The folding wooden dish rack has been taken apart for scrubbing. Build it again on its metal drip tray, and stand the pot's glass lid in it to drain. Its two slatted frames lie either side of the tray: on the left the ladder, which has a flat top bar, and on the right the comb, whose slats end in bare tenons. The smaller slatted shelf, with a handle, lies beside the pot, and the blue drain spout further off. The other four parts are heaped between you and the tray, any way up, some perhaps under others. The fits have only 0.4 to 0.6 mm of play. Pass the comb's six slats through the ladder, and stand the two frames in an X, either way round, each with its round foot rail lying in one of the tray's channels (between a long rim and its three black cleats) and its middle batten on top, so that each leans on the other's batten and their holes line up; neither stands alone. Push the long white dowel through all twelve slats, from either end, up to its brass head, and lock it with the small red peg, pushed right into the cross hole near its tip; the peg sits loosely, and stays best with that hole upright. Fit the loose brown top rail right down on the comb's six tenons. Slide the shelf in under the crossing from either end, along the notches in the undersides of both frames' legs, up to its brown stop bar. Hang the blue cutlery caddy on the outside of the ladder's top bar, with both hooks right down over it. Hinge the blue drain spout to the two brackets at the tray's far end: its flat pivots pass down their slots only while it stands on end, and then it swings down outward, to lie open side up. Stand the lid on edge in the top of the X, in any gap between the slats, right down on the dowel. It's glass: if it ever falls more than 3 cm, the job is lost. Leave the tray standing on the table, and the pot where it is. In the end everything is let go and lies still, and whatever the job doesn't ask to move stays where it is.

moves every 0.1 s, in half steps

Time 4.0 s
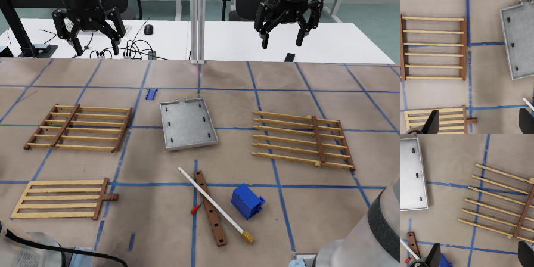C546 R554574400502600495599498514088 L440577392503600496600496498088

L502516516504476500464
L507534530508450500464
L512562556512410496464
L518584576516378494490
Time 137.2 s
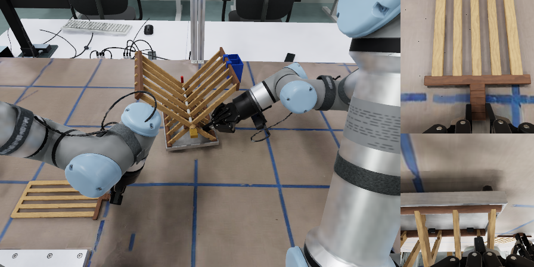C546 R506638391418555484518499402000 L443653338461592499499500600018

L500500500500500500482
L500500500500500500482
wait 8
L502476498
L504452496500502500490
L515438480498510500490
L527432465498516498490
L558446430498536494490
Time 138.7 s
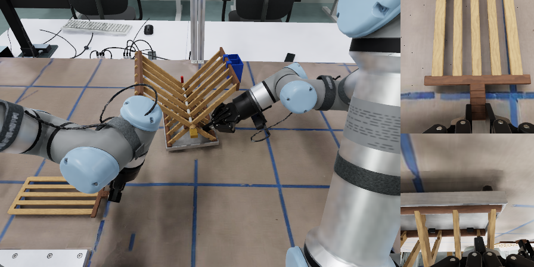C546 R506638391418555484518499402000 L445646337461592500502500600018

L587462399496552490490
L615478381496570490490
L632488370496582490490
L644494372498590492490
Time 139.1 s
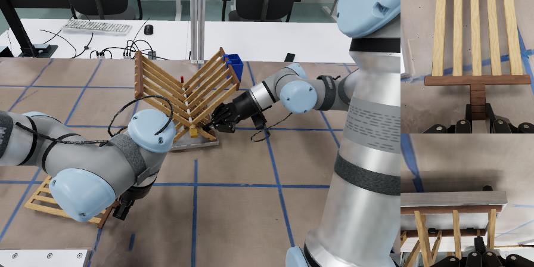C546 R506638391418555484518499402000 L456643326465593507523501597018

L651496378500596492490
L649498398500596494490
L646498418502594496490
L642498442504592500490
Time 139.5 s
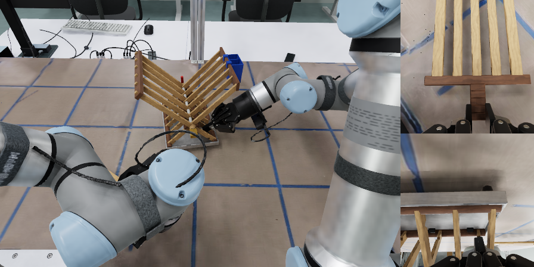C546 R506638391418555484518499402000 L475642312475594520562500578018

L639498460506592502490
L639498478508592504490
L640498488508592504490
L640500510510586506490
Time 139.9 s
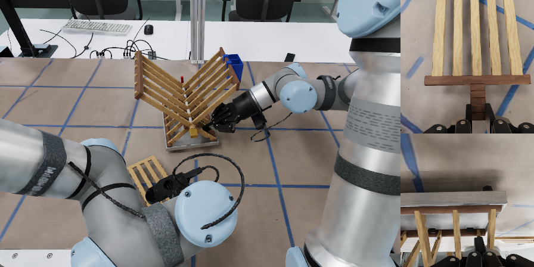C546 R506638391418555484518499402000 L492642308484594531587499549018

L641500526510580508490
L613504541508562506490
L585508552506546506490
L550512555504528504490
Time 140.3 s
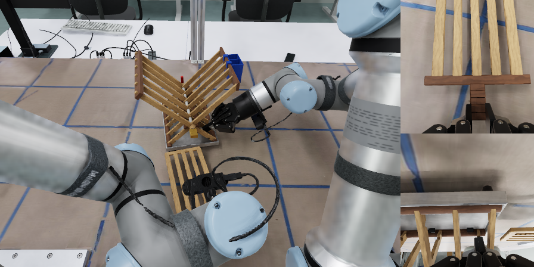C546 R506638391418555484518499402000 L506642312491592538597500523018

L524516557504516502490
L507514544502508502490
L501510530
L499506518
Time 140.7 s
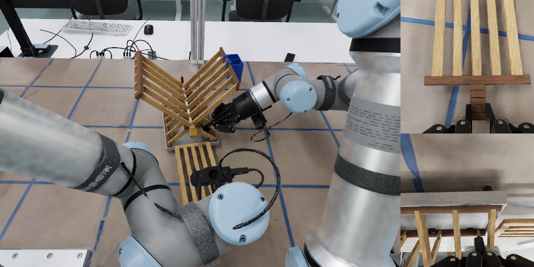C546 R506638391418555484518499402000 L508643318493592539598500518018

L498504510
L498504506
L498502502
hold
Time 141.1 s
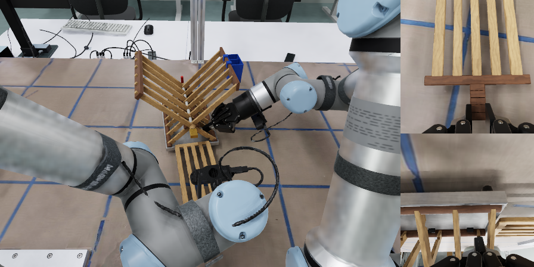C546 R506638391418555484518499402000 L508644319492592540598500518018

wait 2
L496498502500500498490
L494496506500500496490
L494496506
L498496504
L498496506
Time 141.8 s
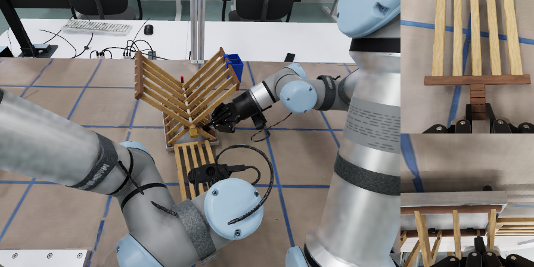C546 R506638391418555484518499402000 L507644319493592540598499518018

L498498508
L498498510
L498498512
L500496510
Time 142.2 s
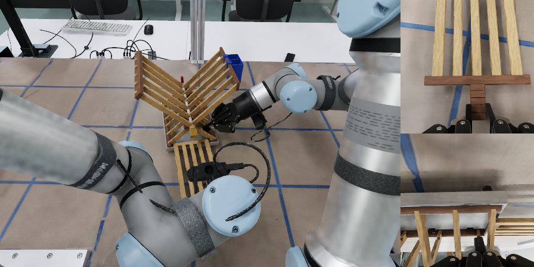C546 R506638391418555484518499402000 L507644321494592540598499518018

L500494506
L502492504
L502490502
L506492502
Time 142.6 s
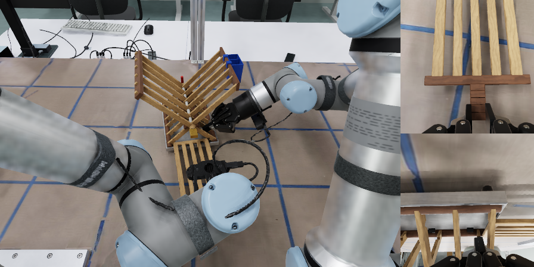C546 R506638391418555484518499402000 L507643321494592540598499518018

L508492502
L510494502
L510496502
L506496504
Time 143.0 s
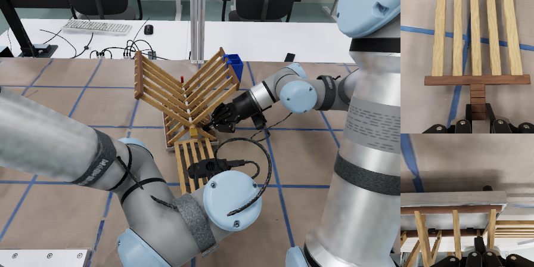C546 R506638391418555484518499402000 L508643322494592540598499518018

L504498508
L502500508
L500500510
L500500510
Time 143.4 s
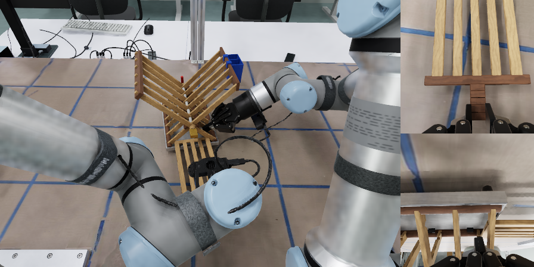C546 R506638391418555484518499402000 L508643322494592540598499518018

L500500512
L500500512
L500500512
L500500510
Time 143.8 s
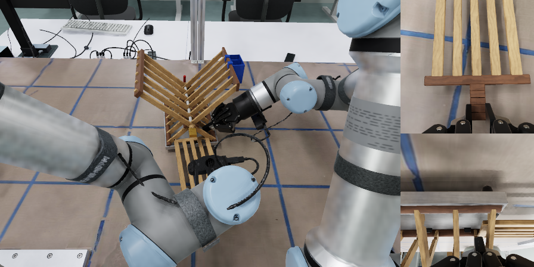C546 R506638391418555484518499402000 L507643324494592540598499518018

L500500506
L500500504
hold
hold
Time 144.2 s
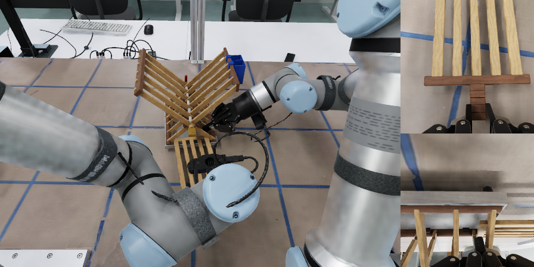C546 R506638391418555484518499402000 L507643325494592540598499518018

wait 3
L502500494
L504500488
L503500482
L503500478
L503498476
